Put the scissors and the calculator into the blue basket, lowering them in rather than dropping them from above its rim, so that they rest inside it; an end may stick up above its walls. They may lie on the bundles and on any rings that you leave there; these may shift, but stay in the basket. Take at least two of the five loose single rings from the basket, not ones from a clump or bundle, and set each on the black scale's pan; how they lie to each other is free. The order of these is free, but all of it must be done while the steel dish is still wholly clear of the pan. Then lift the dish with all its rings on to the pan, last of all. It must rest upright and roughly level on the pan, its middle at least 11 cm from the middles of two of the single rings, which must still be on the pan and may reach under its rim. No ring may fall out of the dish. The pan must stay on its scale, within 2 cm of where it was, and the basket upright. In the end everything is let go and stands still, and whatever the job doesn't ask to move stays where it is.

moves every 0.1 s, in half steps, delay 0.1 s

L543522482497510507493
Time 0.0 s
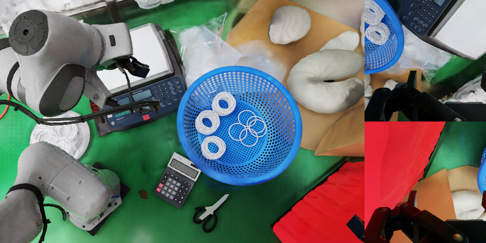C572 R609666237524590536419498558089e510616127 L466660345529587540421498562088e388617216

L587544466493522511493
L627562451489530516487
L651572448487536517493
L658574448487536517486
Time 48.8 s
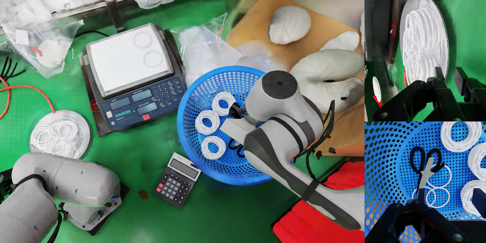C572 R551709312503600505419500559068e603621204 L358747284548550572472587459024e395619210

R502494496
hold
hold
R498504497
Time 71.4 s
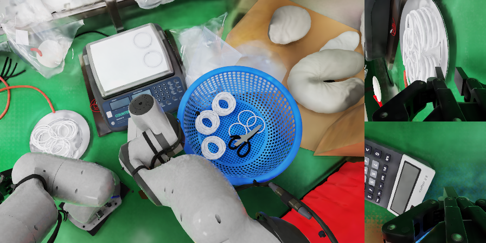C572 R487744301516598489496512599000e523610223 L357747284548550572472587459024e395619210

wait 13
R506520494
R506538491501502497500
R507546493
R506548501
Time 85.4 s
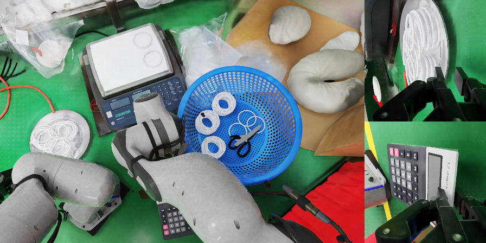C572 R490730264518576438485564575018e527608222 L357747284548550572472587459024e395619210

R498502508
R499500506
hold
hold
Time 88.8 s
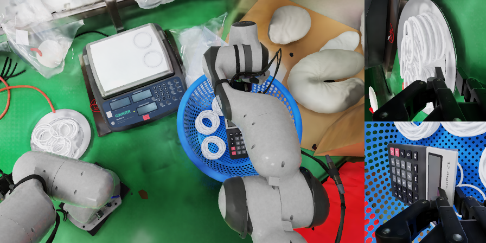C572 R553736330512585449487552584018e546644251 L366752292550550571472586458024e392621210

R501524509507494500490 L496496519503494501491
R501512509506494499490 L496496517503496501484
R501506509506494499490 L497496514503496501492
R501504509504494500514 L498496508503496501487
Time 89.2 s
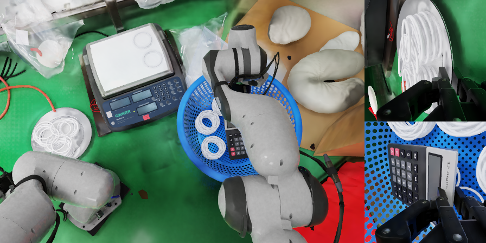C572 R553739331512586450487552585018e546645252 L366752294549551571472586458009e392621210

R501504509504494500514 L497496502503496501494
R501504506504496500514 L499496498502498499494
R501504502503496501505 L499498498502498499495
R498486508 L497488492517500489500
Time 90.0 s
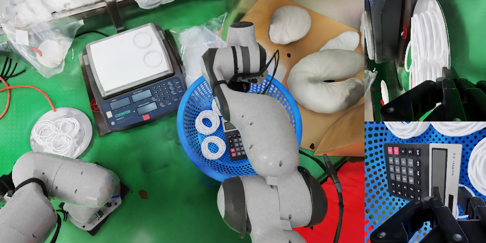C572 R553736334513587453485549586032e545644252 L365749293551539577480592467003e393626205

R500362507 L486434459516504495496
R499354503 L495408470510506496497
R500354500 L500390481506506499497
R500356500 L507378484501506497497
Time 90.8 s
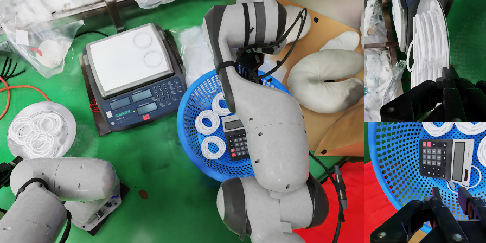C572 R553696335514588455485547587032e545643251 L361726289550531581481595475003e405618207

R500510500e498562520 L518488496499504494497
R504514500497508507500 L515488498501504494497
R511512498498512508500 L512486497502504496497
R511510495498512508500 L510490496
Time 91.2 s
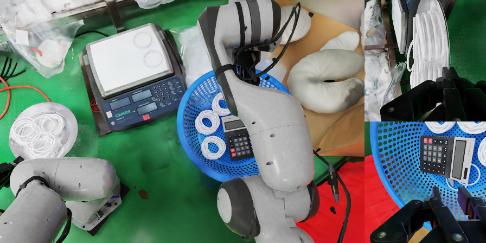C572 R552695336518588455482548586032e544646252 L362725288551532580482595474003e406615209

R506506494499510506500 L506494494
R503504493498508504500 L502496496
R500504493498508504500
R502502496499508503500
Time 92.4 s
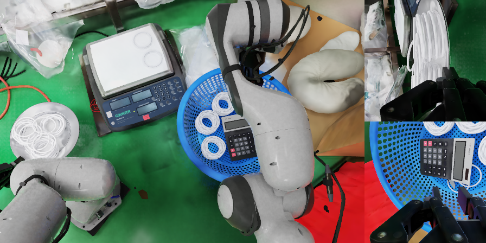C572 R553696335513588454485548587032e545651254 L364724288553531579482595475003e405614211

hold
hold
hold
hold
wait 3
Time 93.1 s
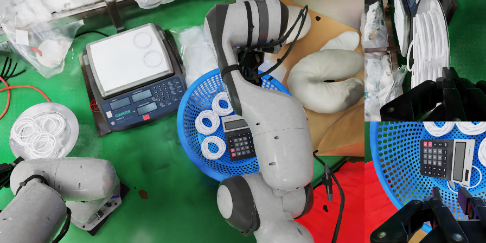C572 R552696335513588454485548586032e545651254 L363724288553531579482595474003e405614211

hold
hold
hold
hold
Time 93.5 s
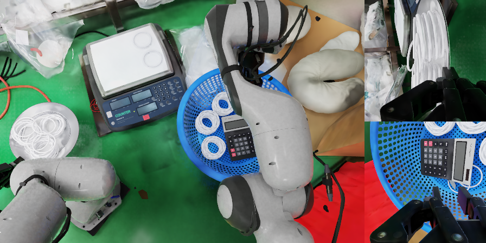C572 R553696335513587453485548586032e545651254 L363724288553531579482595474003e406614211

hold
L506474510
L513446520
L522424531
L535418533
L554434544493502497497
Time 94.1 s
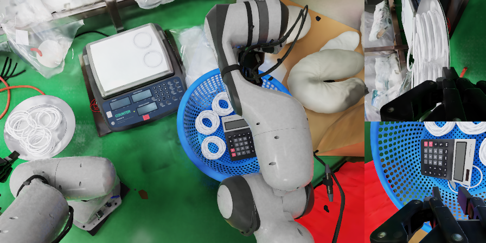C572 R553696335513587453485548586032e545651254 L363715292553529580481596478003e409611213

L567452557491504496497
L579478573491508494497
L585494586491510494497
L585508593492510495497
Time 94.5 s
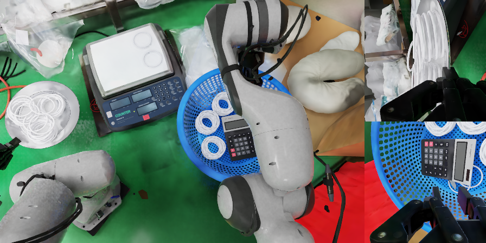C572 R553696335513587453485548586032e545650254 L370705301556529578480596479003e416605219

L580516601493508497497
L578516602493508497497
L577514603493508497497
L576512606496508498497
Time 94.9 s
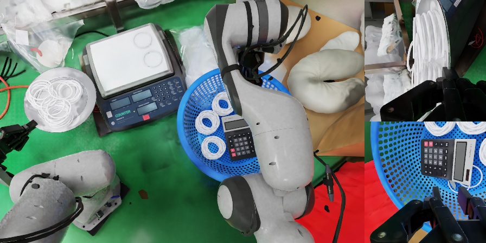C572 R553696335513587453485548586032e545650254 L381705316562529573480596479003e415603221

L576510606496508498497
L576508606496510498497e450502510
L576508606496510498497e442500520
L577510603496510500497
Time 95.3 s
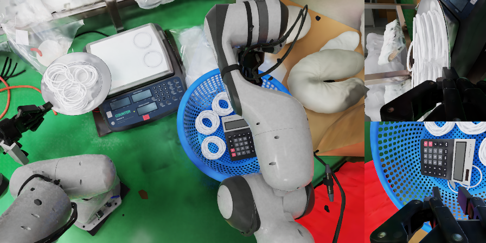C572 R553696335513588454485548586032e545650254 L392704332567527569480596481003e409604223

L575514601494510501497
L576516599497510502497
L576516599497510502497
L573520598498512504497
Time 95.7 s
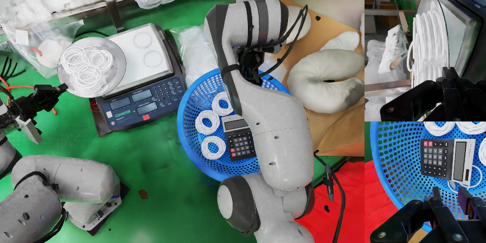C572 R553696335513588454485548586032e545650254 L403703348571527565480596482003e398604229

L568524597498512504497
L550540580498508504497
L535556563496504505497
L523570547495500508497e451498599
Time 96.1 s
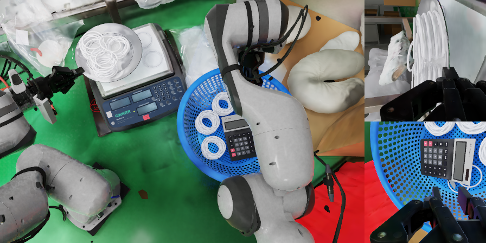C572 R553696335513588454485548586032e545650254 L414704363576525560481597484003e386604240

L514576538495498508497e454506593
L505570523496498509497
L498562508496498509497
L493552500498498508497
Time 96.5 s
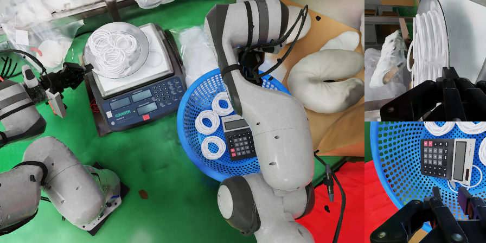C572 R553696335513588454485548586031e545650254 L418711369576525559481597483003e378605252

L488548496498498508497
L490540495500498507497
L492530495500498507497
L494522494500498507497
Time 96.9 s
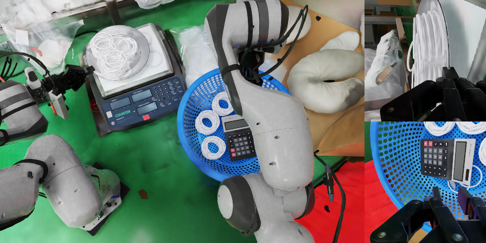C572 R553696335513588454485548586031e545650254 L418715369576526559480597483003e376606256

L495518496499498506497
L492518495499498506514
L492518495499498506507
L495516496499498506514
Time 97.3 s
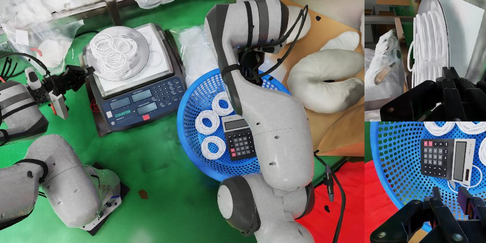C572 R553696335513588454485548586031e545650254 L417716369576527560480596483008e376606256

L498514497499498506505
L501512494499500503507
L503510493
L490502485e517488497
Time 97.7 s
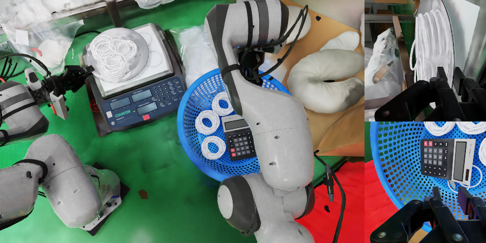C572 R553696335513588454485548586031e545650254 L417717369575527560478596483017e375607256

L478496476e529482489
L467490466
L460484459
L459470453
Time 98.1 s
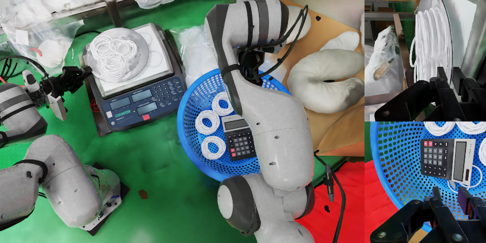C572 R553696335513588454485548586031e545650254 L414716368574526562479596484017e376607254

L462458451495506503500
L469442451492506503500
L475434449489506502500
L480430449488506500500
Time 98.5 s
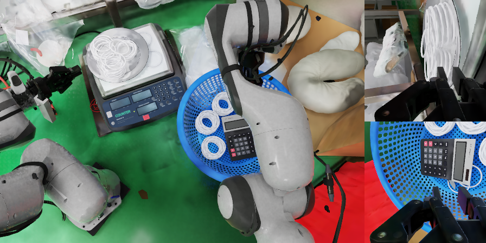C572 R553696335513588454485548586031e545650254 L407708365573525564478597487017e383603247

L481430448487506499500
L492454458489506497500
L503476467491506496500
L514494473491506496500
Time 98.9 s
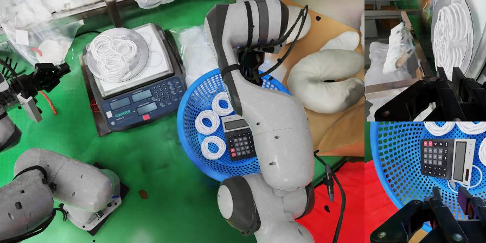C572 R553696335513588454485548586031e545650254 L402698361572527563477596486017e393601239

L518502477491508496500
L518504479491508496500
L515506479491506496500
L510506482492504498500
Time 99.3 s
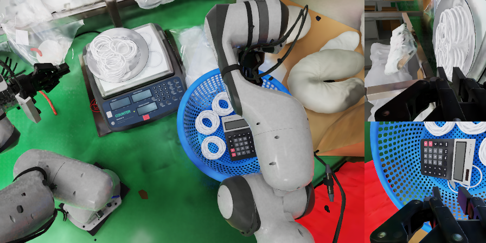C572 R553696335513588454485548586031e545650254 L403697360574527562477596485017e394601237

L506504487494502499500
L503502493
hold
hold
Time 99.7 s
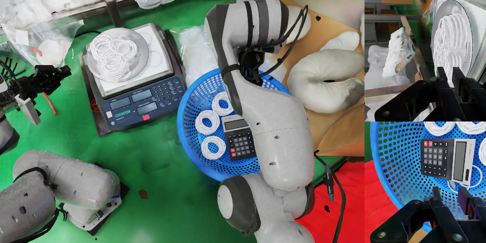C572 R553696335513588454485548586031e545650254 L404697358575528561478596483017e395601237

hold
hold
hold
hold
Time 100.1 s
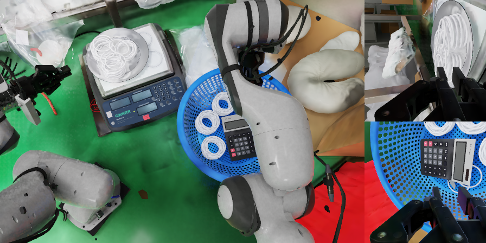C572 R553696335513588454485548586031e545650254 L404697358575528560478596483017e395601237

hold
hold
hold
hold
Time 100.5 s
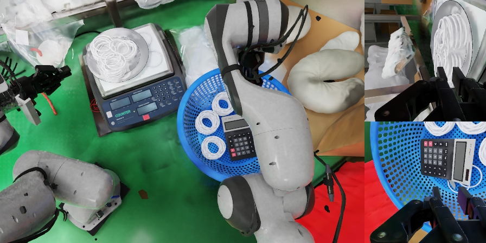C572 R553696335513588454485548586031e545650254 L404697358575528560478596482017e395601237

hold
hold
hold
hold
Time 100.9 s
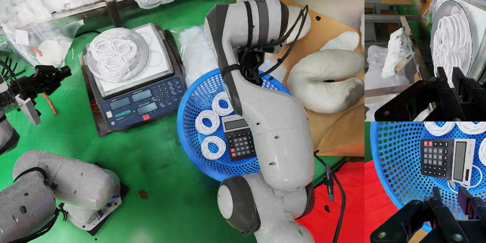C572 R553696335513588454485548586031e545650254 L404697358575528560478596482017e395601237

done
